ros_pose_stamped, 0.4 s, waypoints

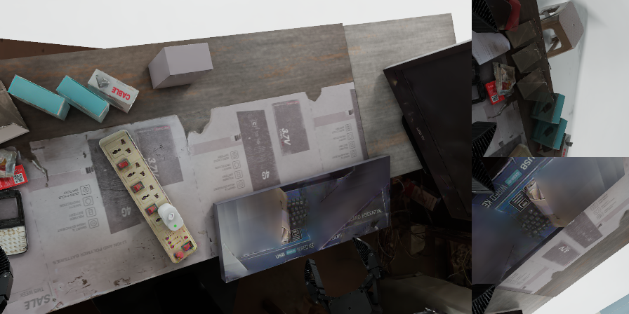R 61 -270 81, 77 -16 -61, 39 -64 66, 105. L 267 348 152, 79 -19 -58, -25 -97 -2, 105. Camera 332 126 732, -6 -33 -94, -20 -92 33
right_pose: {position: {x: 0.0613, y: -0.2695, z: 0.0813}, orientation: {x: 0.828, y: 0.347, z: 0.364, w: 0.248}}
right_gripper: {position: 0.1051}
left_pose: {position: {x: 0.2672, y: 0.3475, z: 0.1521}, orientation: {x: 0.882, y: -0.118, z: 0.454, w: 0.049}}
left_gripper: {position: 0.1051}

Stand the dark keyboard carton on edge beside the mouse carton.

right_pose: {position: {x: 0.0313, y: -0.2698, z: 0.0589}, orientation: {x: 0.694, y: 0.435, z: 0.445, w: 0.361}}
right_gripper: {position: 0.1048}
left_gripper: {position: 0.1052}
